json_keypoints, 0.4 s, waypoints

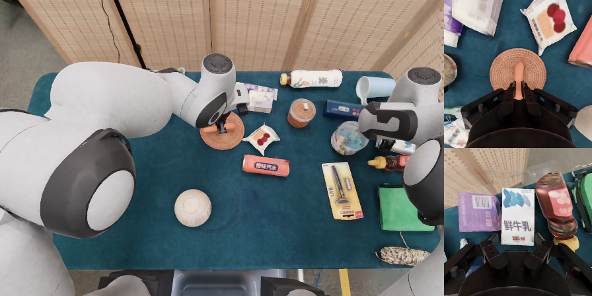R 571 -553 20, -6 -24 -97, -97 22 1, 85. L 563 25 44, 1 0 -100, -96 -27 0, 12. Camera 161 -11 861, 36 2 -93, 7 -100 0
{"right": {"points": [578.0, -524.4, 136.1, 621.8, -565.1, 19.6, 519.5, -541.8, 20.1]}, "left": {"points": [562.4, 25.7, 164.5, 547.5, 20.9, 44.4, 578.6, 29.6, 44.6]}}

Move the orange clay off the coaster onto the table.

{"right": {"points": [577.8, -524.2, 135.9, 621.6, -565.1, 19.4, 519.3, -541.7, 20.0]}, "left": {"points": [483.6, 186.6, 191.8, 474.0, 183.7, 71.8, 493.1, 189.6, 71.8]}}
